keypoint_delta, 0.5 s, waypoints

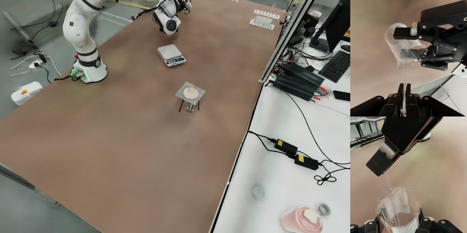R -7 844 1456, -6 58 81, 100 0 7, 53. L -29 768 1490, -72 61 -33, -1 -48 -88, 6. Camera 880, 5 81 58, 100 -6 0

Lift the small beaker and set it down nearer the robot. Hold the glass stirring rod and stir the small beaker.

R500500500540500503460500497 L499503507508510501509505489
